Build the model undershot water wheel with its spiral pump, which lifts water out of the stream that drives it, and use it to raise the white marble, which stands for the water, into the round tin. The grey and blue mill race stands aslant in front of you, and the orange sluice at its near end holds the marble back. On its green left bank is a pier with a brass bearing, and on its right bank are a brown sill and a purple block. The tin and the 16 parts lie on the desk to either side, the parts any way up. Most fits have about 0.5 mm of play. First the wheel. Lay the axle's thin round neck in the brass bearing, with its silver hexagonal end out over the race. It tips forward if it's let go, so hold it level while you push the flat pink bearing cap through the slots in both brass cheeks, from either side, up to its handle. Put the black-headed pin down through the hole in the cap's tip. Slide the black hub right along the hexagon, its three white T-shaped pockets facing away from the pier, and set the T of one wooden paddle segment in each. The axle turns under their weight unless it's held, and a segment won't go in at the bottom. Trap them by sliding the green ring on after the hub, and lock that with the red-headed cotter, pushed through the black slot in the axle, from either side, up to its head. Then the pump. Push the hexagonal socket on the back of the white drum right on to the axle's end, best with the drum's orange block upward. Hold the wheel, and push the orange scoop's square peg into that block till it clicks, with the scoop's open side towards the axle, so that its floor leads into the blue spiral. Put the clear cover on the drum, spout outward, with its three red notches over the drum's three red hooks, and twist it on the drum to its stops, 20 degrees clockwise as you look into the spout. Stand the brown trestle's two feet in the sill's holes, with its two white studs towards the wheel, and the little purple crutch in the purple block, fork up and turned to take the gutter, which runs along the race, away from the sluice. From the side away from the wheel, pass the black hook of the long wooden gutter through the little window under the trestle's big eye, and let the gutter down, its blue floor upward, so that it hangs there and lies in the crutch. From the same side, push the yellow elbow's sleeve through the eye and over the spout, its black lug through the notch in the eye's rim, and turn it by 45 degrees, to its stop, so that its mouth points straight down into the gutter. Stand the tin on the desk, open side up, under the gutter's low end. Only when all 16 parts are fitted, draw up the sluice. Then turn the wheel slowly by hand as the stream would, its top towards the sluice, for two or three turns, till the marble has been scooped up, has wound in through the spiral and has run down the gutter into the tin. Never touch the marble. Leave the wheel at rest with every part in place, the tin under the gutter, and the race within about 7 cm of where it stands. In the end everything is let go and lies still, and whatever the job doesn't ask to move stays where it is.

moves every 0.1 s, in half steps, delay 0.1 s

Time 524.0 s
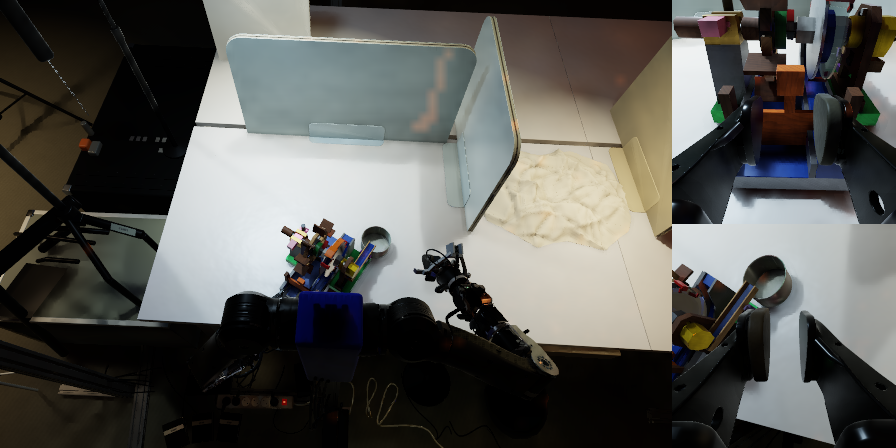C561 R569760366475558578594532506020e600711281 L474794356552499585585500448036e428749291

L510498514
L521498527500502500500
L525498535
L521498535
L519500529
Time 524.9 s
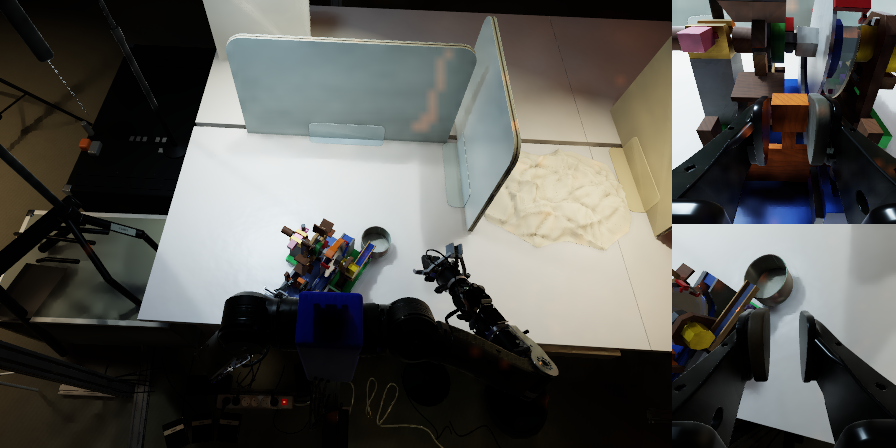C561 R569760366475558578594533506020e600711281 L480794364553499585585499447022e431751296

L500502500498500500488
L500504500498500500488
L500504500498500500488
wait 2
L498492502
L496482502
L496476500
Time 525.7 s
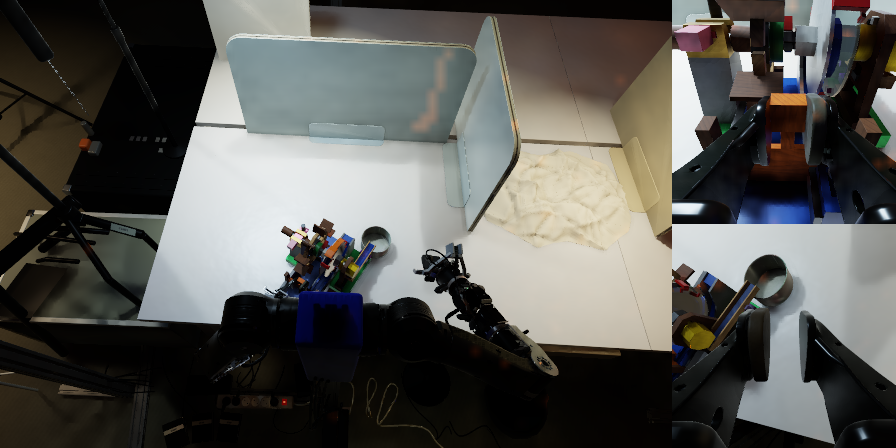C561 R568760366475558578594533506020e600711281 L480793364553500585585499447022e431751295

L498470500
L498470500
L498470500
L496478500
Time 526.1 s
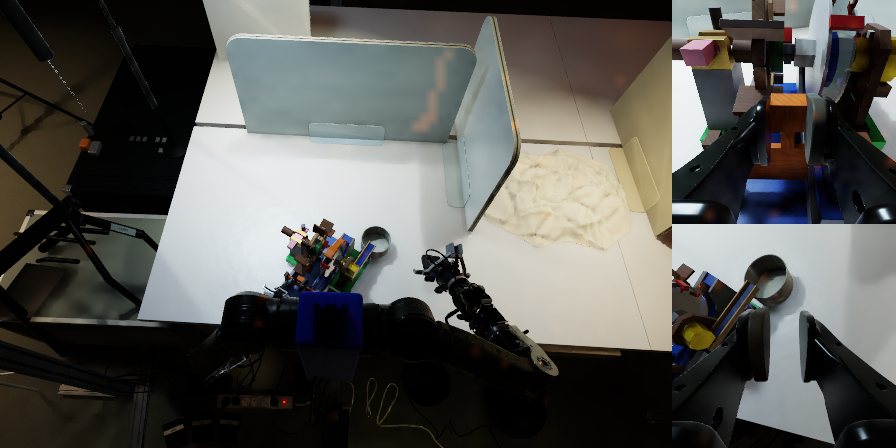C561 R568760366475558578594533506020e600711281 L480790364553501585585499447022e428749294

L496486500
L498492500
L498492500
L498492500
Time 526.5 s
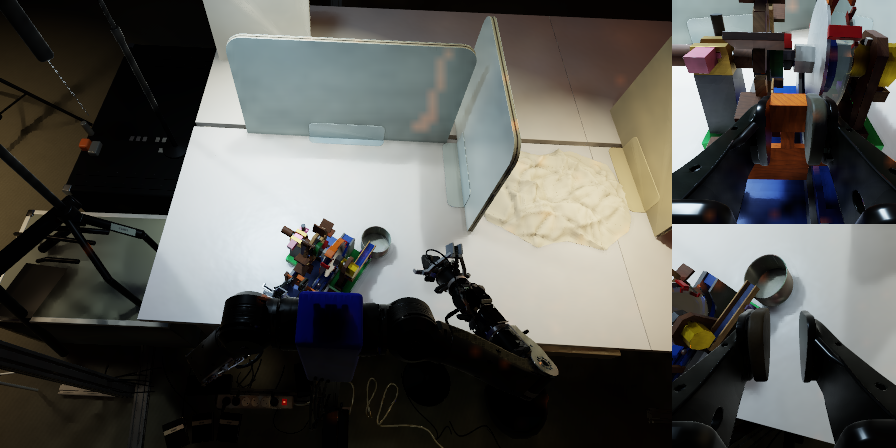C561 R568760366475558578594533506020e600711281 L480788364553501585585499447022e427749294

L498492500
L498492502
L500494502
L500494502
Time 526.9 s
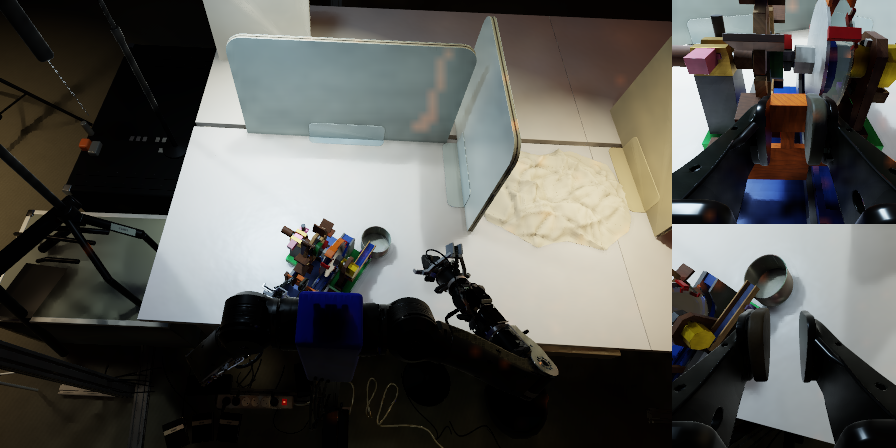C561 R568760366475558578594533506020e600711281 L480788364553501585585499447022e427749294

L498496500
L500496500
L500496500
L500496500
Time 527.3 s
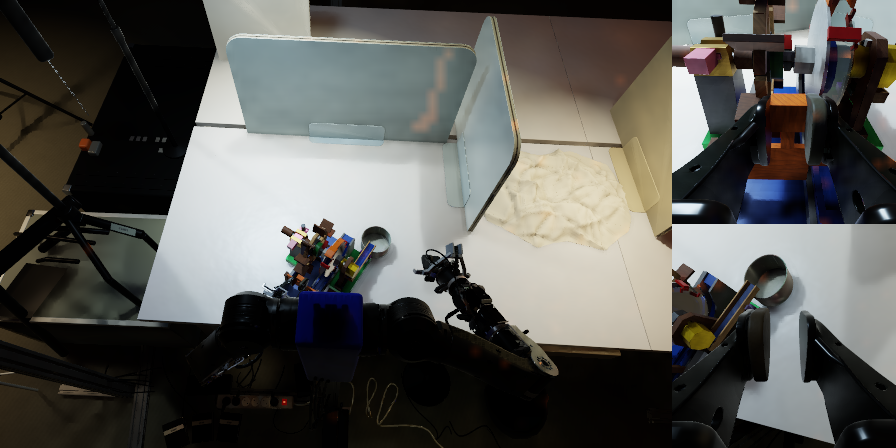C561 R568760366475558578594533506020e600711281 L480788364553501585585499447022e427749294

L500496502
L500496502
hold
hold
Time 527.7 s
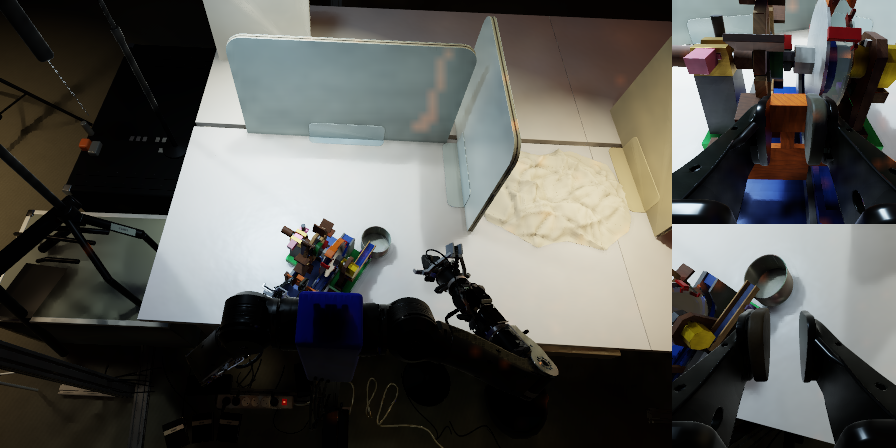C561 R568760366475558578594533506020e600711281 L480788364553501585585499447022e427749294

hold
hold
hold
hold
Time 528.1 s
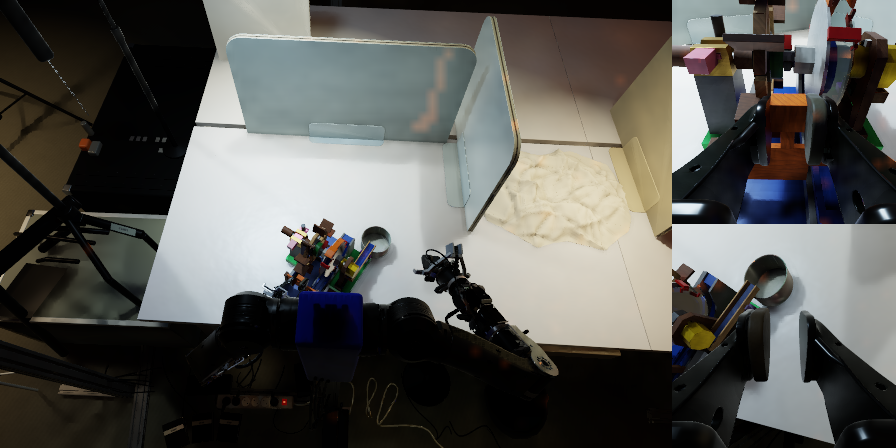C561 R568760366475558578594533506020e600711281 L480788364553501585585499447022e427749294

hold
hold
hold
hold
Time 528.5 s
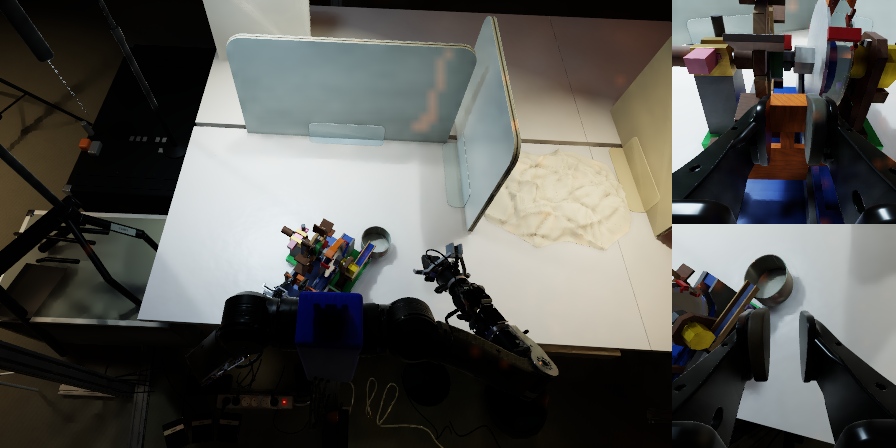C561 R568760366475558578594533506020e600711281 L480788364553501585585499447022e427749294

hold
hold
hold
hold
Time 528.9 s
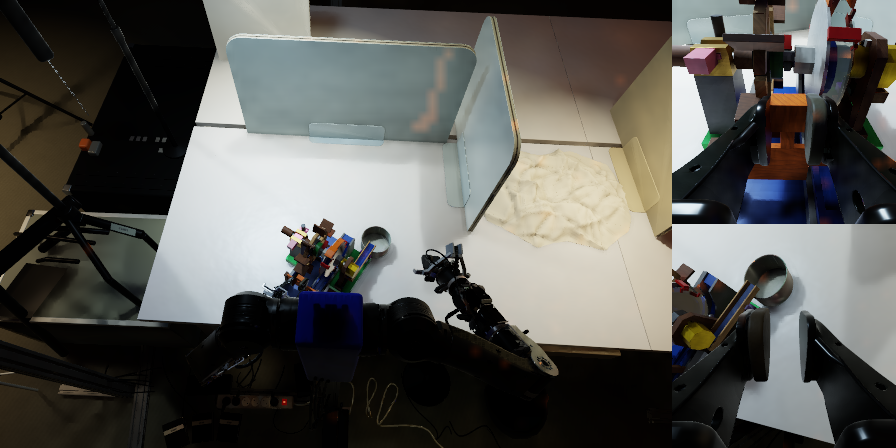C561 R568760366475558578594533506020e600711281 L480788364553501585585499447022e427749294

hold
hold
hold
hold
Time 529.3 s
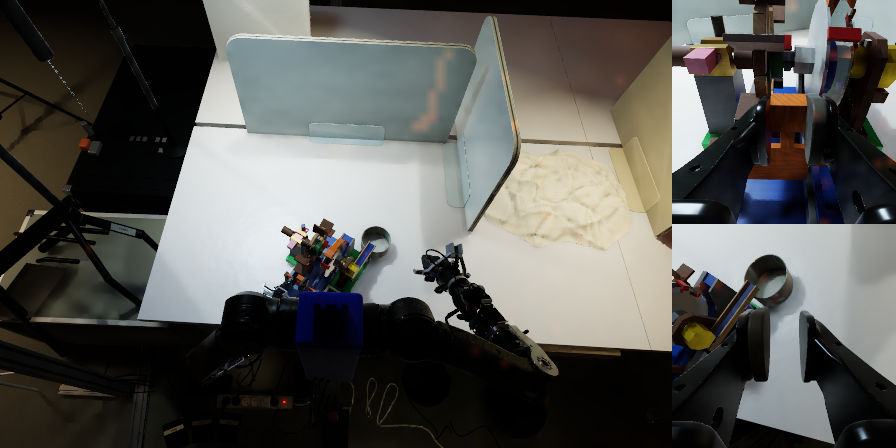C561 R568760366475558578594533506020e600711281 L480788364553501585585499447022e427749294

hold
hold
hold
hold
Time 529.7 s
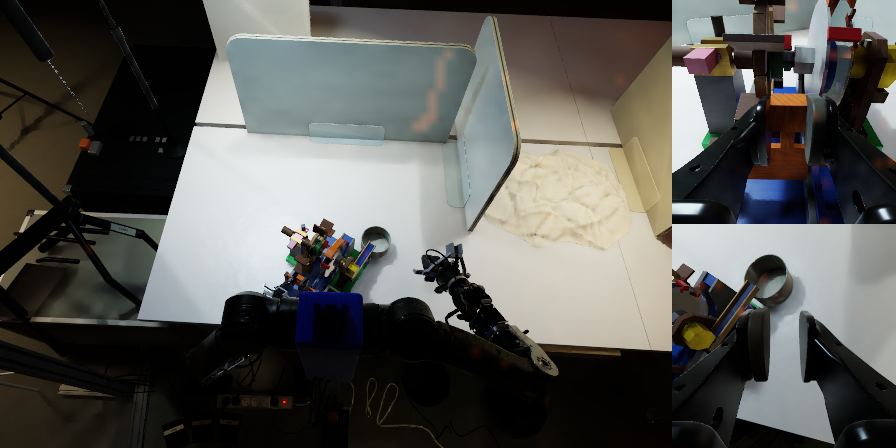C561 R568760366475558578594533506020e600711281 L480788364553501585585499447022e427749294

hold
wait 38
L500500500500500500514
L500498500500500500510
R478504511496492498480 L489514480496502508506
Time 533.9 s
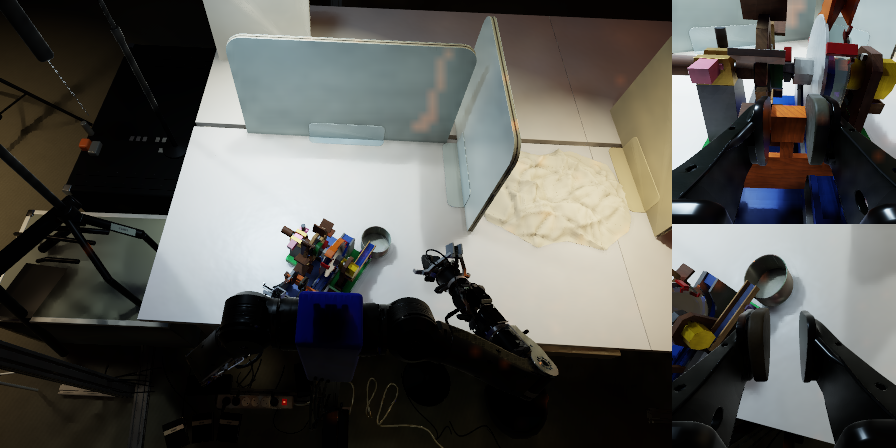C561 R568760366475558578594533506020e600713282 L480783365553493585585496447032e426748293

R457506521494486496480e491542528 L477530457490502512500
R429504542492476494491e486564554 L455498467480496511500
R410496561494474498500 L442470488468492511500
R398494571494468498500 L434440514464490513500
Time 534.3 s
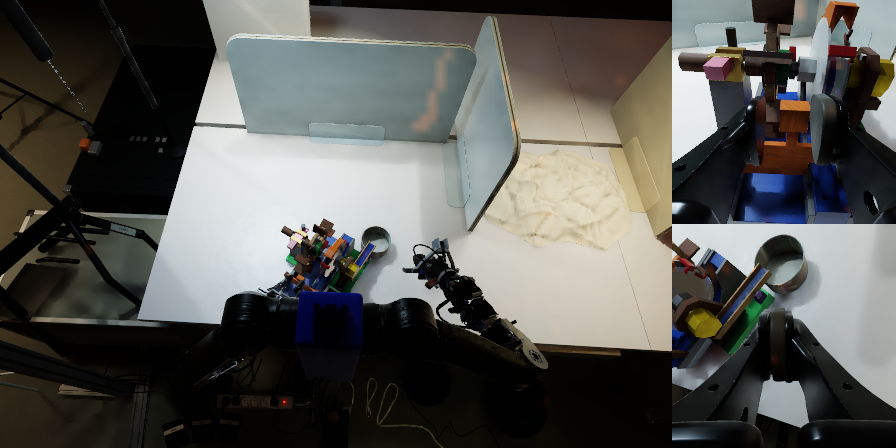C561 R557764370466566568594531517000e597721290 L474781362550503587587493450032e420742291

R392494575494466498500 L435432526462490513500
R388496579494466496500 L433430532460490513500
R386494580494466498500 L431434536458488515500
R390492577494468498500 L423448544455486517500
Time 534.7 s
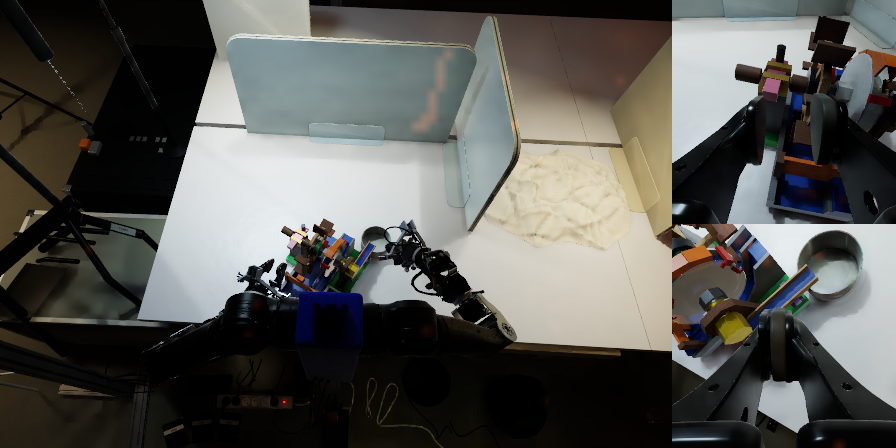C561 R537766380454572552589530535000e589732309 L461766369540528587592485463032e406727293

R394494571492470498500 L418460551450486516500
R394498567490468498500 L408480561451484518500
R394500565490468496500 L404496565451482520500
R396500565490470494500 L416504559460484515500
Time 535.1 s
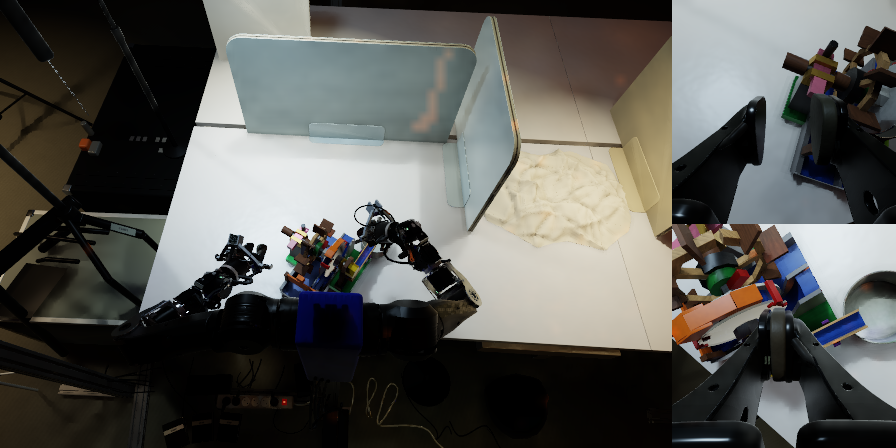C561 R518768391447577535580532551000e575737330 L446762379529560574596480479032e399716300

R394500561490468496500 L430502552470486513500
R412500551492474496500 L459504527482490509500e508522516
R431500540492480496500 L482504511492494504500e510526500
R463498523496490498500 L498512494492498500500
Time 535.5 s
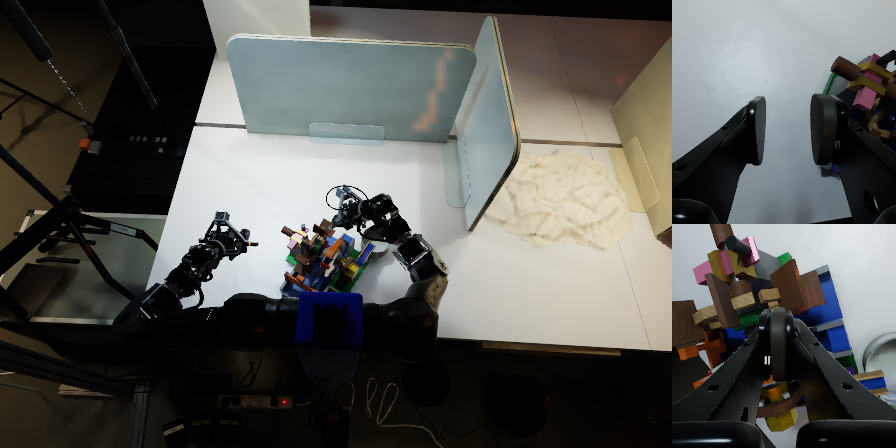C561 R503769400444580522571533562000e562735344 L437760387521568570598484487032e399716305

R486498510 L498522486490500500500
L496518488492500502500
R504504500 L494518488490500502500
R504504500 L496514490492500502500
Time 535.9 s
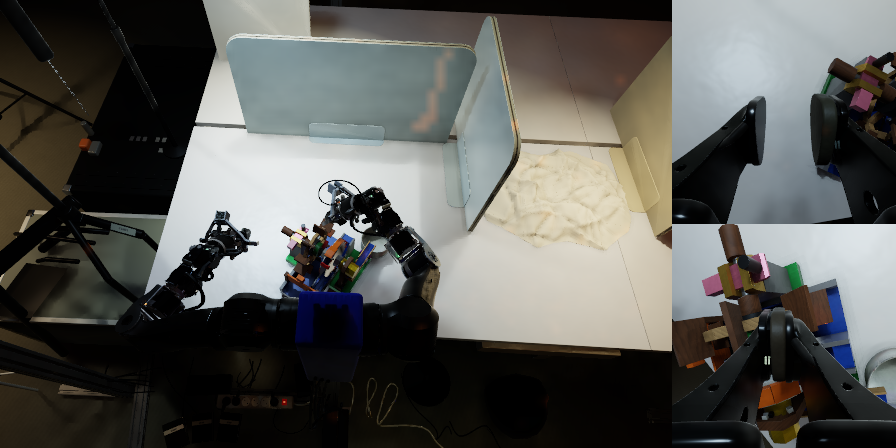C561 R499768402443580519569533564000e557733348 L437761386522569569598483487032e400718305

R504504500 L496508496
R504502500 L500504498
L500504498
hold
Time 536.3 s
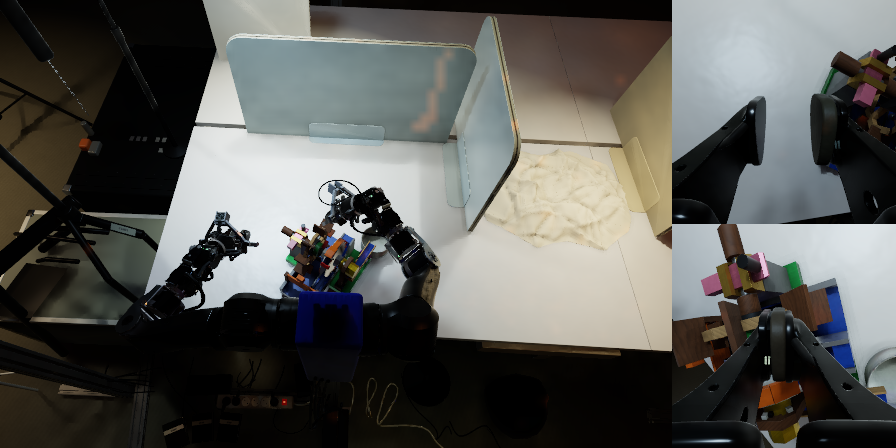C561 R499769402444580519569533564000e557733348 L437762385521571567598483487032e400718305

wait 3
R498510494
R494520488498502500500
R490526484
R489526482
R485514478502494498500
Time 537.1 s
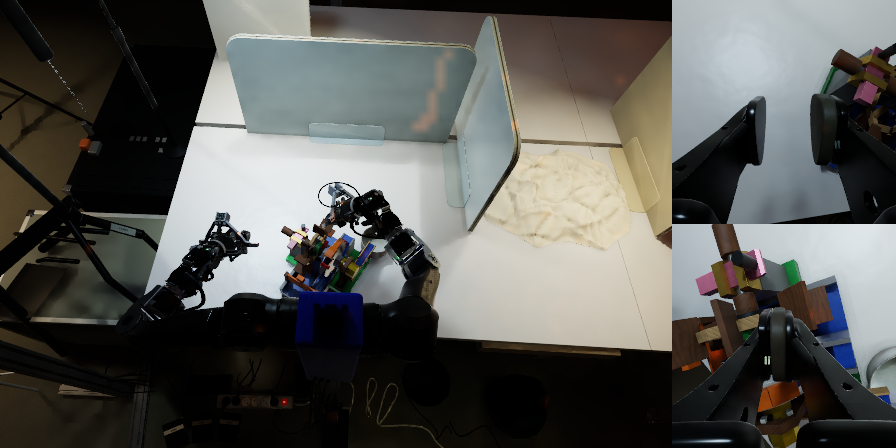C561 R499772401444581520571533563000e557734347 L437762385521571567598483487032e400718305

R479502473508490496500
R477496473510490496500
R479494471512488496500
R483492473514486494500
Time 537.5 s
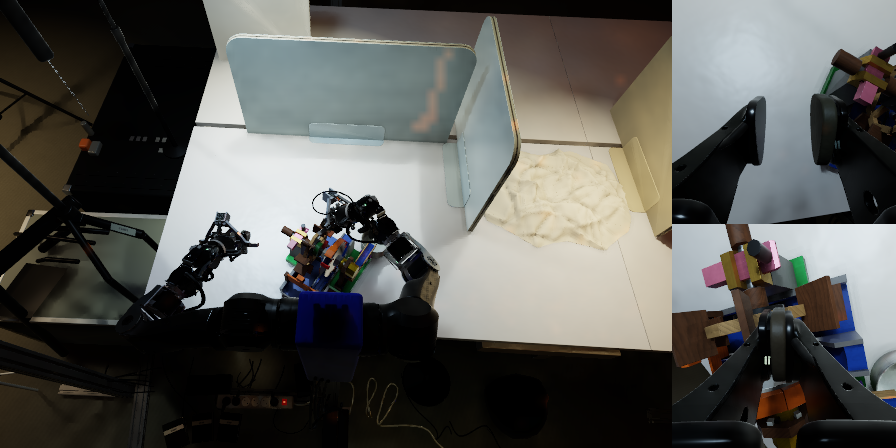C561 R495771396446581522567526569000e557736346 L437762385521571567598483487032e400718305

R483490471514486492500
R489496480508492496500
R487496478506490496500
R485496474510488494500
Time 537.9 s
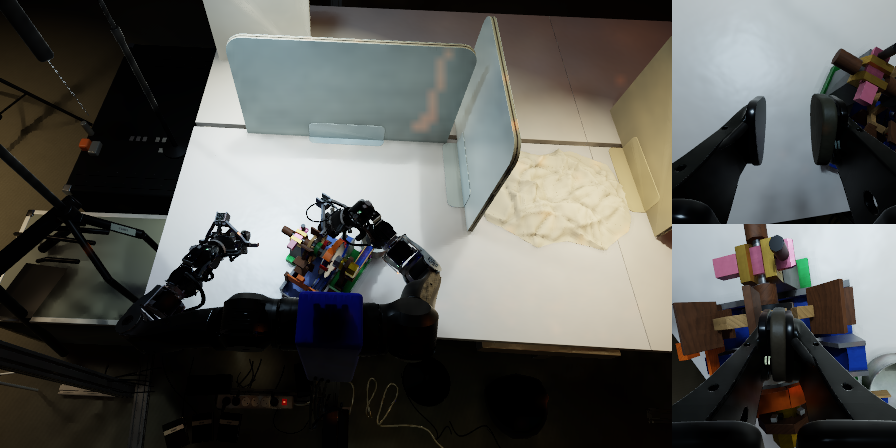C561 R494770394448582525564518574000e558736345 L437762385521571567598483487032e400718305

R479494467514484492500
R485498476508490496500
R485500476506490496500
R485500474510488494500
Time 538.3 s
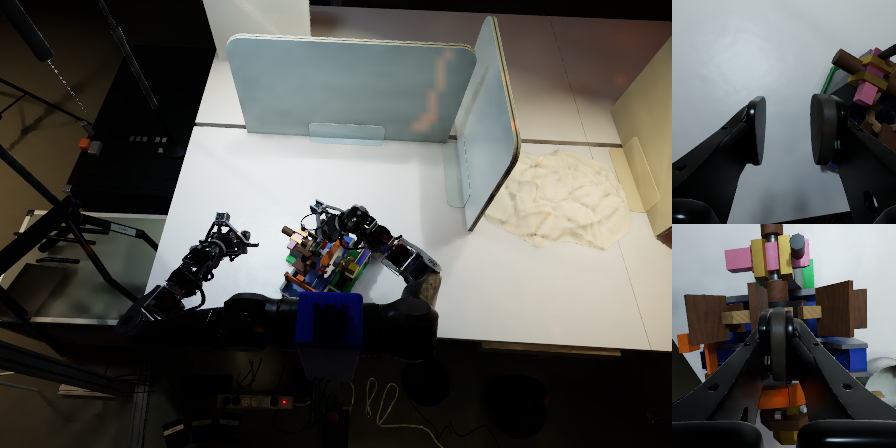C561 R491769390450582527559510580000e558736344 L437762385521571567598483487032e400718305

R479500465512484492500
R483502473506490496500
R483504475506490494500
R481506473510488492500
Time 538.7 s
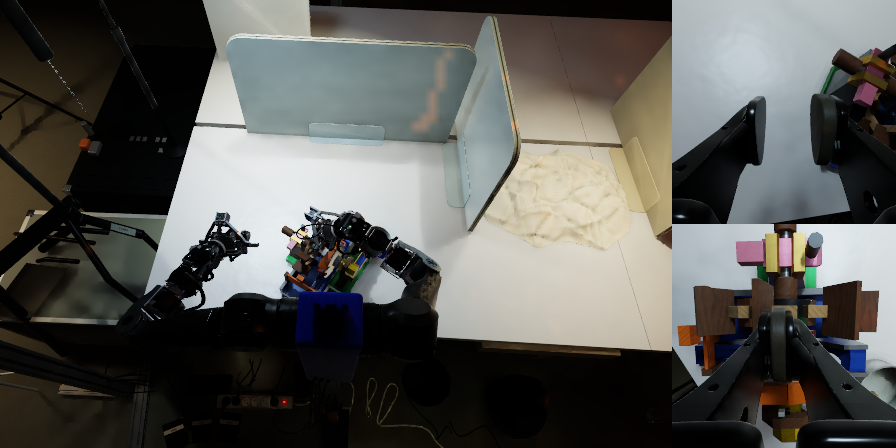C561 R490769386453583530554500584000e558737344 L437762385521571567598483487032e400718305

R475506465512484492500
R479504471506488496500
R481506473506488496500
R479508473508486494500
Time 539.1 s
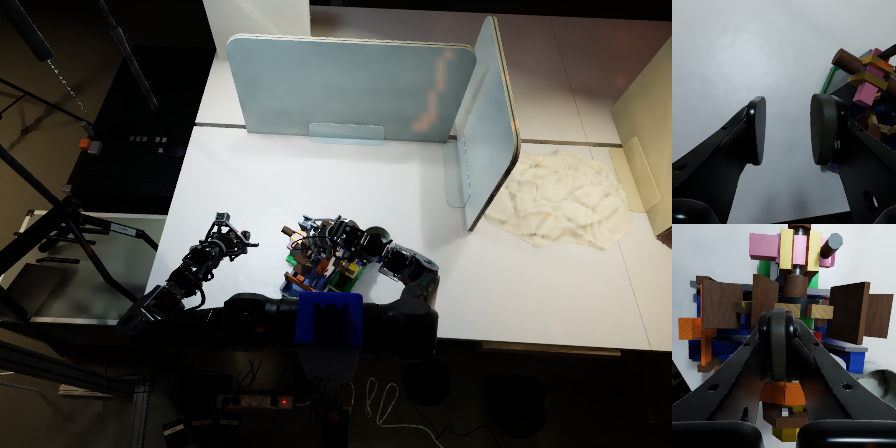C561 R488770383456583533548491587000e557738344 L437762385521571567598483487032e400718305

R475512465510484492500
R479508473506490496500
R481510471504488496500
R481512473508486494500
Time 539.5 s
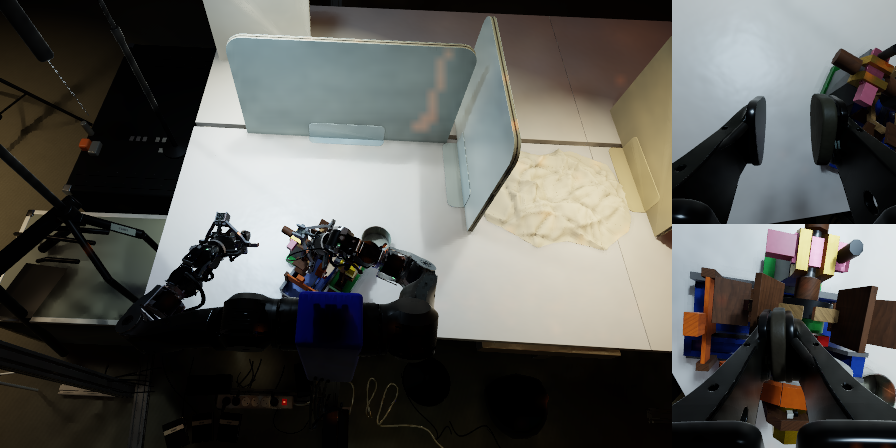C561 R485771379458584535541484590000e556738343 L437762385521571567598483487032e400718305

R477516467510484492500
R481512473506490494500
R483512473504490494500
R481516475508488494500
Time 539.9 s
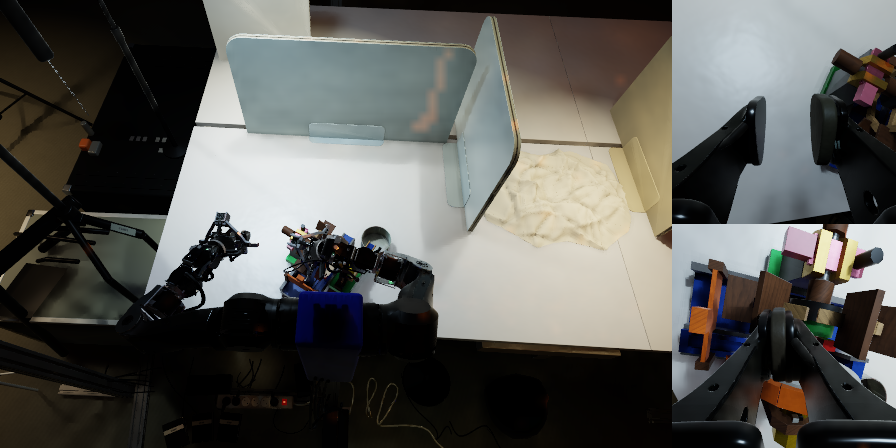C561 R483774376460584538533475591000e554740342 L437762385521571567598483487032e400718305

R479520471510484492500e479526479
R483516475504488496500e481526475
R483518475502490496500
R485518480506490494500
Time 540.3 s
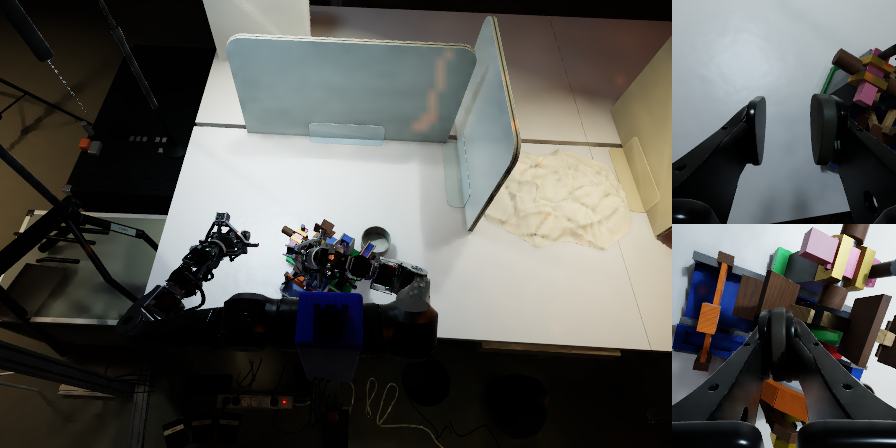C561 R481777373462583540525468591000e552742340 L437762385521571567598483487032e400718305

R483520479508488492500
R485518478504490494500e483522475
R485516478502492496500e481526471
R485516478502494498500
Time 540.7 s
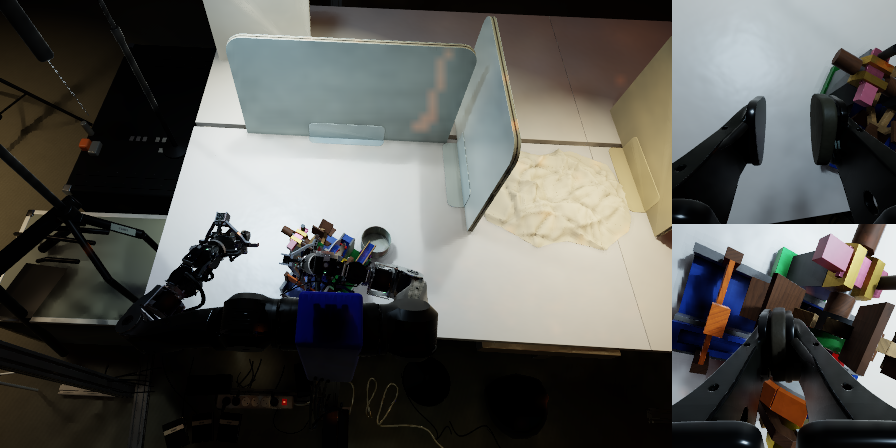C561 R480780370464583542516461591000e550744338 L437762385521571567598483487032e400718305

R487516478502494496500
R487514480502494496500
R487512482502492496500e485518474
R490510486502494498500e485520472
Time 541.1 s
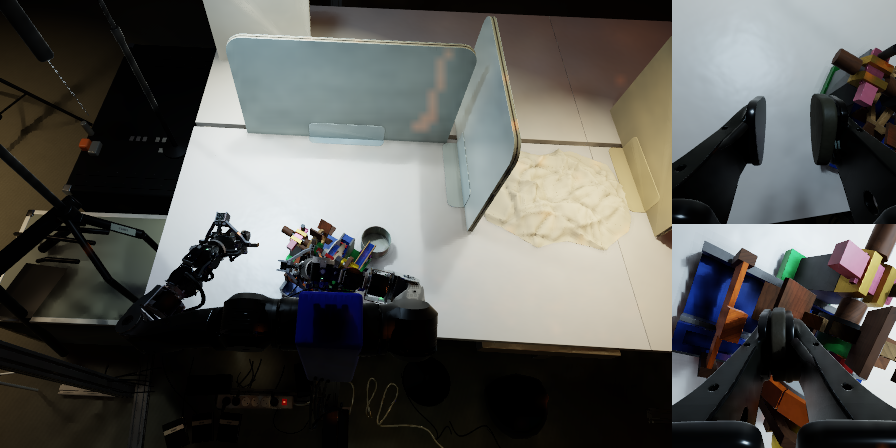C561 R478782368465583543512458590000e548746336 L437762385521571567598483487032e400718305

R490506484
R490500484
R490496486
R490496488
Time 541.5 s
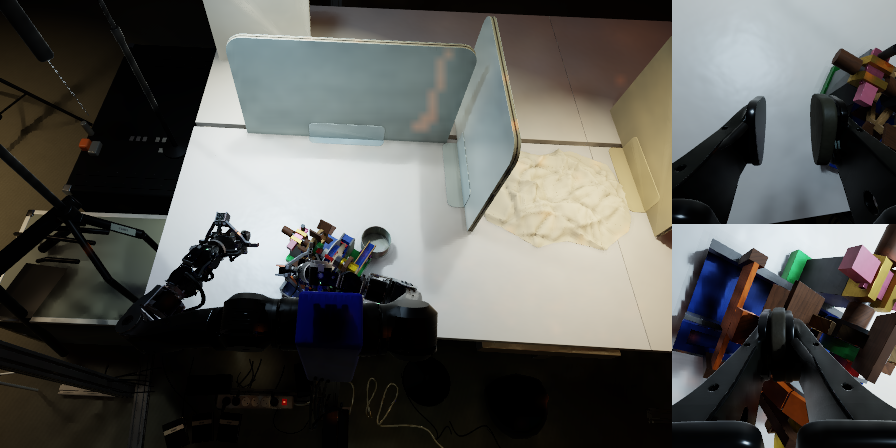C561 R478783367465583544510457590000e546749333 L437762385521571567598483487032e400718305

R490496488e487512480
R490494488e485514478
R488496486
R488494488
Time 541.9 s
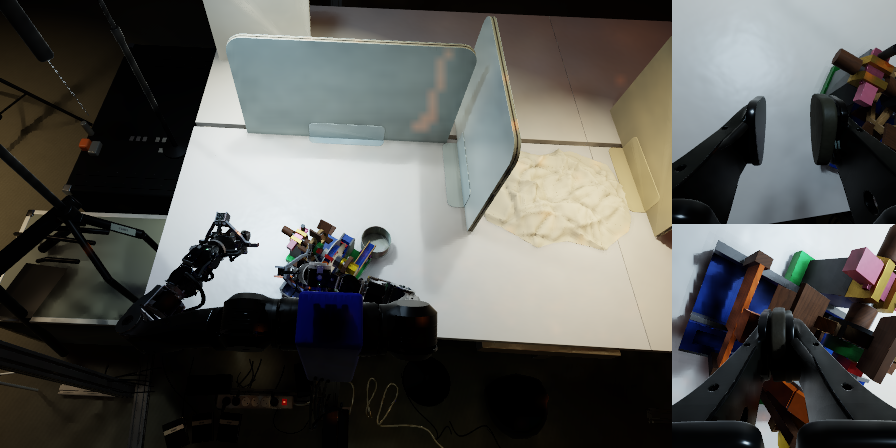C561 R477783365466583543510457590000e545750331 L437762385521571567598483487032e400718305

R492494492
R492494492
R492494492
R490494492
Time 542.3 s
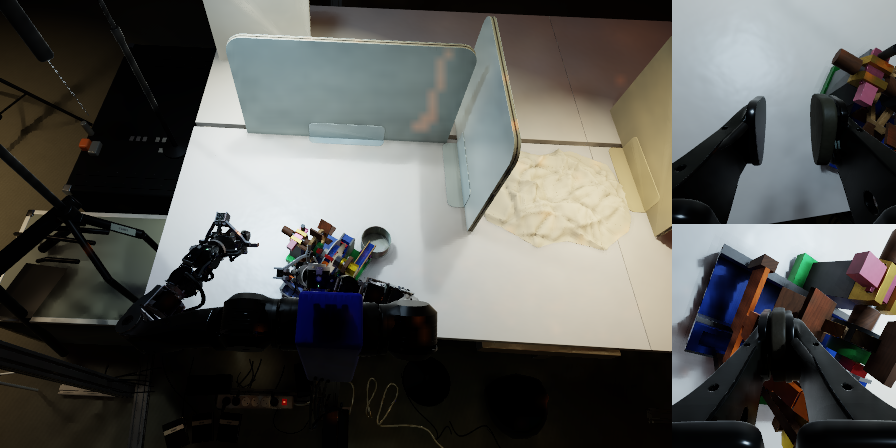C561 R476782364465583543510458590000e544750330 L437762385521571567598483487032e400718305

R490494492
R492494492
R492494490
R492494490
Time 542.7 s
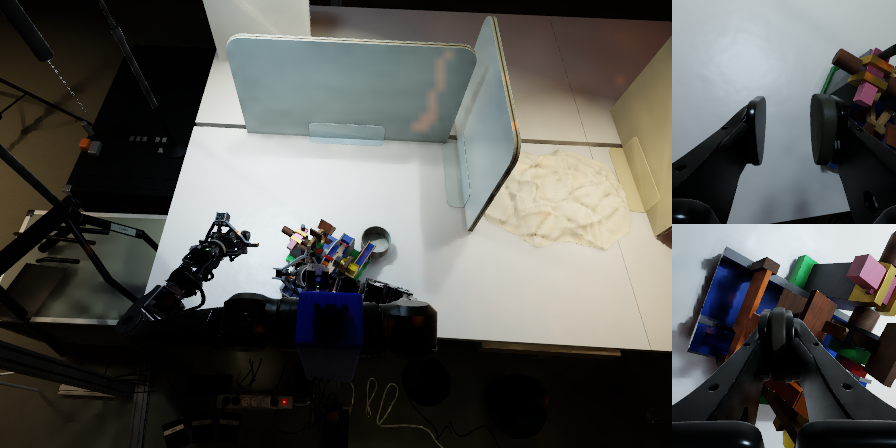C561 R476782364465583543510458590000e544751329 L437762385521571567598483487032e400718305

R490494490
R490496492e490508486
R492496492e490506488
R494498492
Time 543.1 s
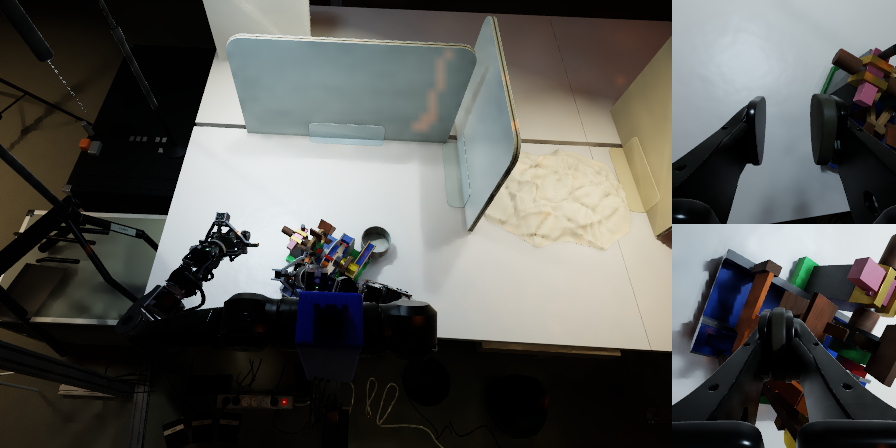C561 R475782363465583543510458590000e543751329 L437762385521571567598483487032e400718305

R496496496
R496496498
R496496498
R496496498
R496498498
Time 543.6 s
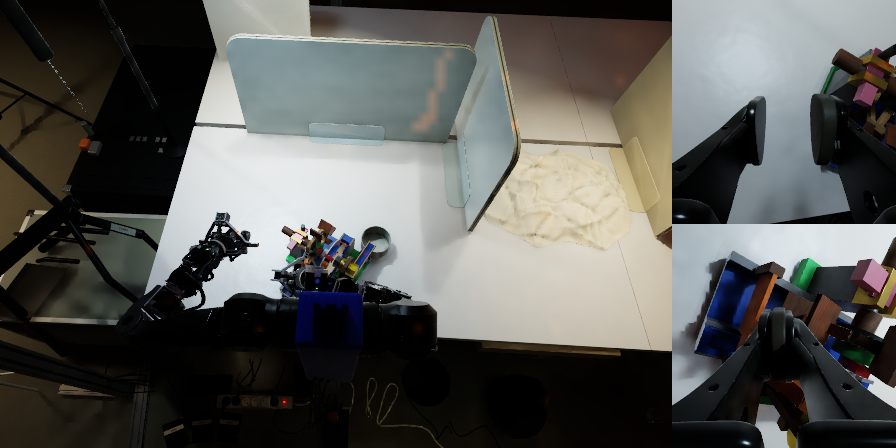C561 R475781362465583543510458590000e543752328 L437762385521571567598483487032e400718305

hold
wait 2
R508476516492510508500
R519452529483518517500
R534428557475530525500
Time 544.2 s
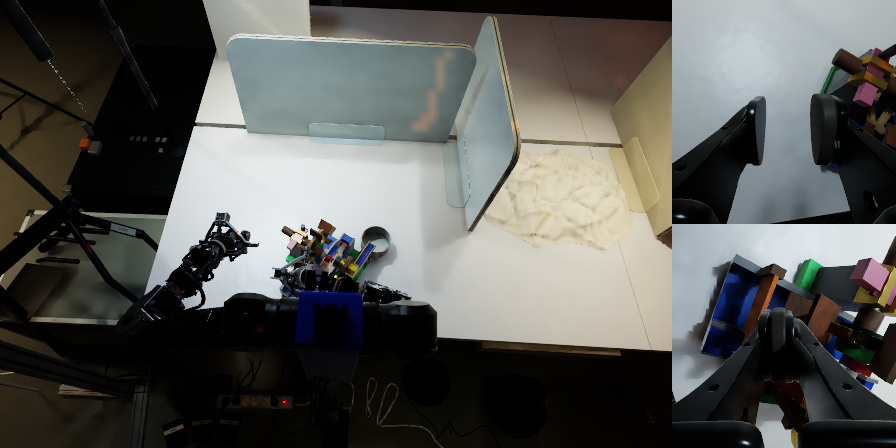C561 R475778362462584538517466593000e544750330 L437762385521571567598483487032e400718305

R546414579473538529500e534462559
R559424598471544529500e548450569
R569438612471544527500
R578468620469546523500
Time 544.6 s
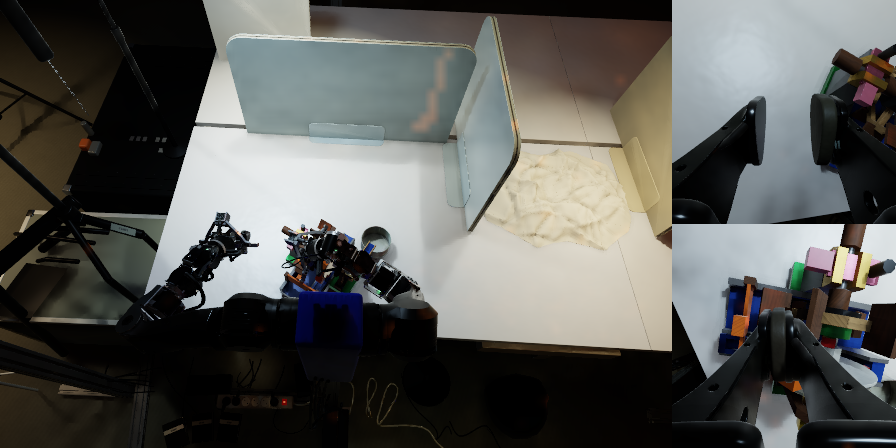C561 R483765376452584527544496590000e548745338 L437762385521571567598483487032e400718305

R578490618465546523500e541454543
R571524606461544523500e533458537
R573544604461544519500
R567566592459542519500
